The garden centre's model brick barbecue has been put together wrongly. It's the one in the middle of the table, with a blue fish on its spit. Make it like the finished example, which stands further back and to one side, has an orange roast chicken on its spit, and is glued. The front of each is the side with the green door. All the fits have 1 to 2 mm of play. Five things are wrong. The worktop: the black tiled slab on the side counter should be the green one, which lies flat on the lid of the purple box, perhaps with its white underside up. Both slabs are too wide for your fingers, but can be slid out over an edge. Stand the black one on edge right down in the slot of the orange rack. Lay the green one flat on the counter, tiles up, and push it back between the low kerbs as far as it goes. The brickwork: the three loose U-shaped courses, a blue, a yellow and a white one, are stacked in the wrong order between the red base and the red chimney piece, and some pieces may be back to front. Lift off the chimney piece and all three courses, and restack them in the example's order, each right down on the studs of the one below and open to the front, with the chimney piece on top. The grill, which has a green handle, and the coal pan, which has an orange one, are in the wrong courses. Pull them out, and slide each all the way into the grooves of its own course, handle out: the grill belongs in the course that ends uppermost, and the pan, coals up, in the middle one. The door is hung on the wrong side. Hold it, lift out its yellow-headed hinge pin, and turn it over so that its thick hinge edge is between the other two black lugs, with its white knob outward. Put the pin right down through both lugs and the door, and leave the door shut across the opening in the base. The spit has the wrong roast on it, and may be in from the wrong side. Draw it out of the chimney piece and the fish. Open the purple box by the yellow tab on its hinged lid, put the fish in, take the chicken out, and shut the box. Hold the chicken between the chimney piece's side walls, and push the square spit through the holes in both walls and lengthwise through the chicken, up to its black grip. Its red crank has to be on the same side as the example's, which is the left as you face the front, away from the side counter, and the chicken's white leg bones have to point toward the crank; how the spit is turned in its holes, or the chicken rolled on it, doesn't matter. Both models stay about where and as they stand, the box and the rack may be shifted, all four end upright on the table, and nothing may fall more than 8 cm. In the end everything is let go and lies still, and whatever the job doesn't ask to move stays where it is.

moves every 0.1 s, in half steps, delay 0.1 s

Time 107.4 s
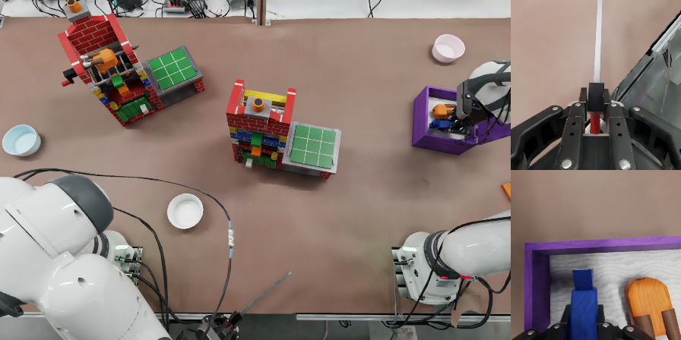C571 R672747375480598505520499598027e644600298 L487745221552571549564506423019e422609263

R508520508
R508520508
R508520508
R508516510
R508512510
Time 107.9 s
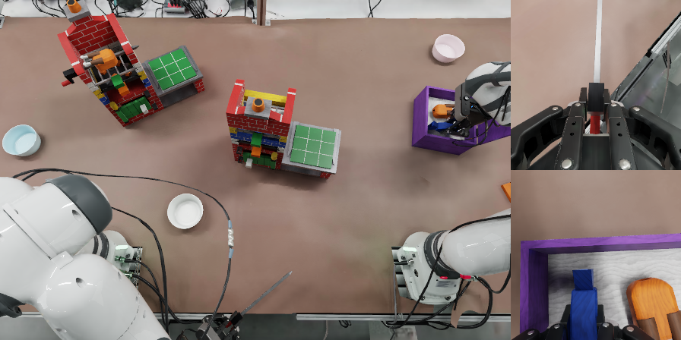C571 R672749375480598506521499598027e643601300 L488745222552570549564506423019e422608263

R508508510 L496502500
R508506512 L496502500
R508506512 L496502500
R508506512 L496502500
R506504508 L496502500
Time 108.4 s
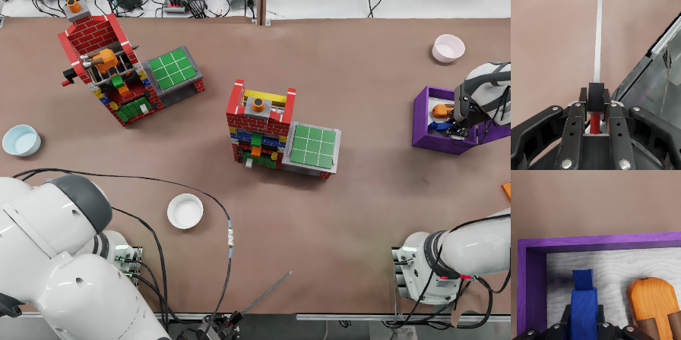C571 R672750376481598505520499598027e643601301 L488745222552570549564506423019e422608263

R504504506
hold
hold
R498496498
R496496498
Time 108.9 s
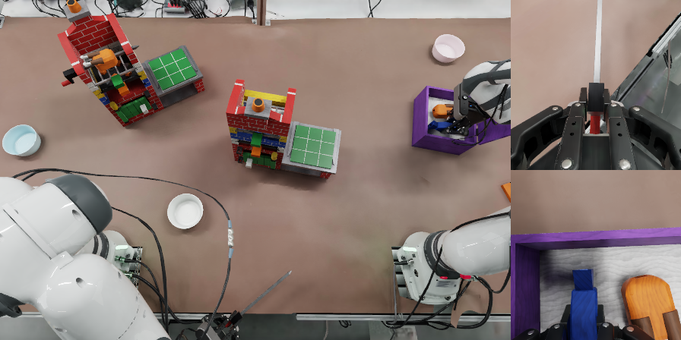C571 R673751377482598505520499598027e643602303 L487745222552570549564506423019e422608263

R496496498
R496496498
R496496498
R496496498
R496496498
R496496498500500502516
R496496498500500502516
R498496498502500502516
R498496500502500502510
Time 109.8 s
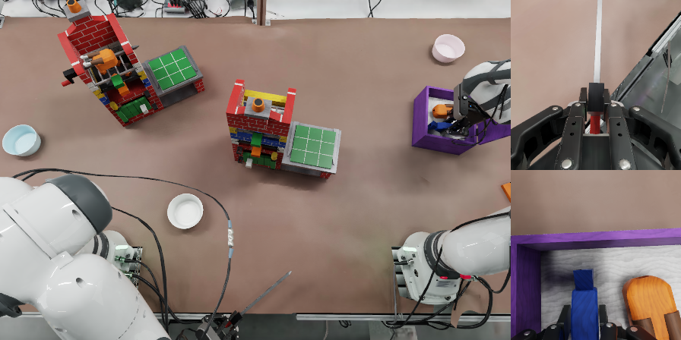C571 R673751377481598505520499598037e643602303 L487745222552570549564506423019e422608263

R500496498
R498496498
R498496498
R496496500
R496496500
R498498498
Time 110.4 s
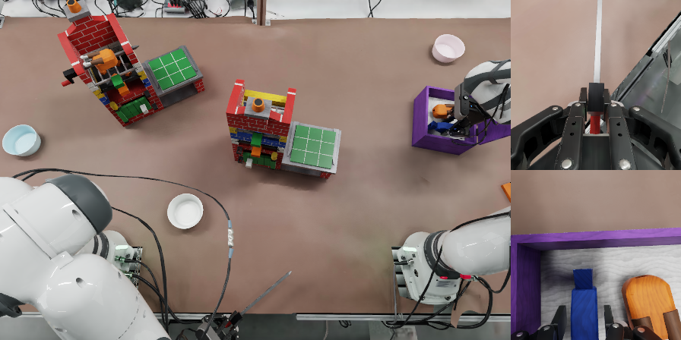C571 R673751377481598505520499598042e643602303 L487745222552570549564506423019e422608263

hold
R500476496
R500452496
R498424496
R500406492
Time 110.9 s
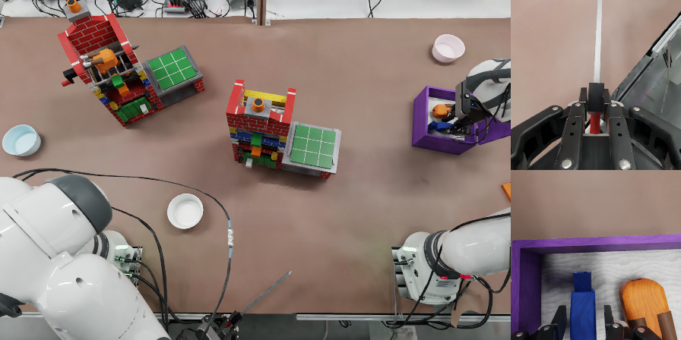C571 R672748378480598506519498598042e643601300 L487745222552570549564506423019e422608263

R494410490496506498500
R486426488496508496500
R464450488492516496500
R444470486488522494500
R404474487482536494500
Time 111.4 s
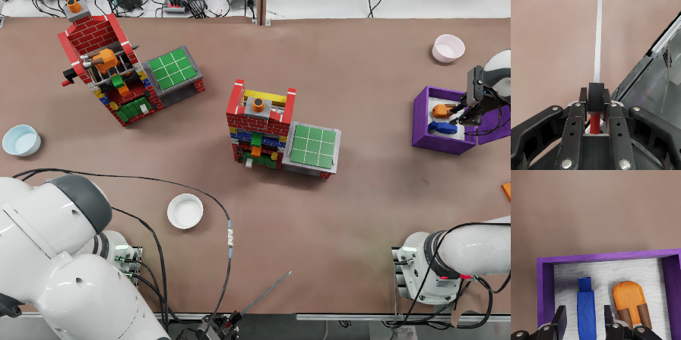C571 R668732378478597506525499597042e646596286 L487745222552570549564506423019e422608263

R374470489478546494500
R346460487476558494500
R334452485476564494500
R334450479474572494500
R336450473474576494500
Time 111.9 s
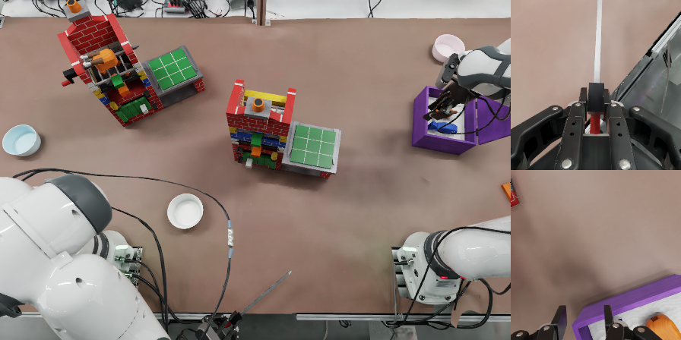C571 R642725378479598500554512583042e644595280 L487745222552570549564506423019e422608263

R342454467472582494500
R344456463472586494500
R344460455470594494500
R340460449470602496500
R338454443470606500500
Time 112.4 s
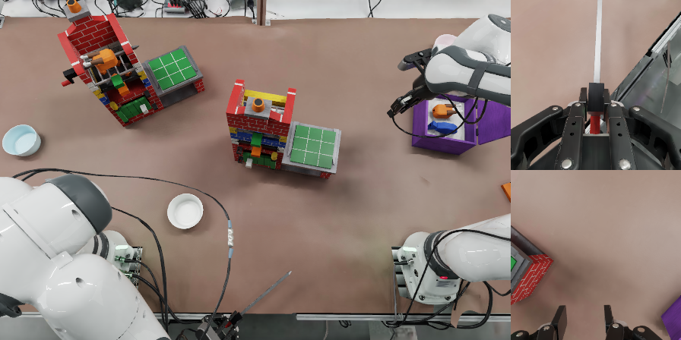C571 R607714371478597494591523533042e641594271 L487745222552570549564506423019e422608263

R340450437472608500500
R348434437474604500500
R354420437474600498500
R364402443478592498500
R368388449478586498500
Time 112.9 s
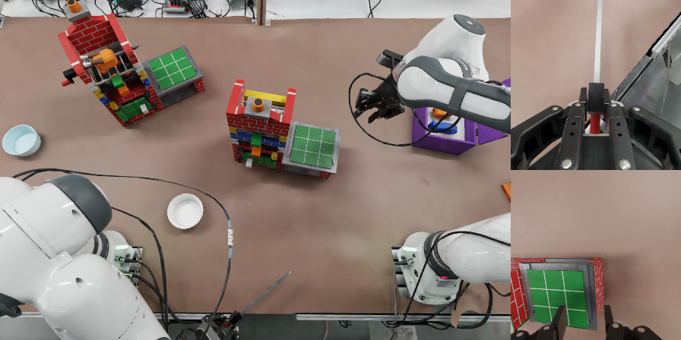C571 R577701359473596494592523467042e640594261 L487745222552570549564506423019e422608263

R374374459480578498500
R376368465482574496500
R382362471482568496500
R386358475484564496500
R386360481484562496500
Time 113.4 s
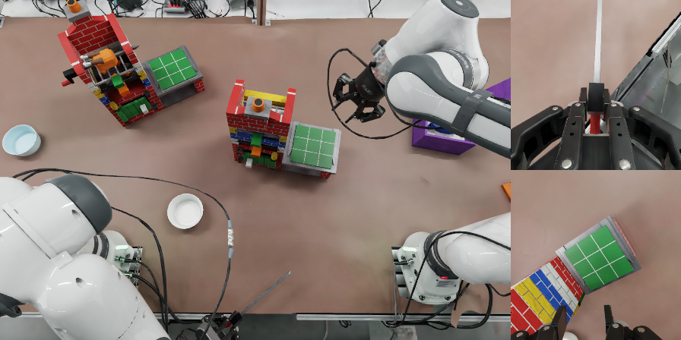C571 R556678351473596496570517431042e639595254 L487745222552570549564506423019e422608263

R386362487484564494500
R376376493482570492500
R364390503482576492500
R356430517482580492500
R350460529482580494500
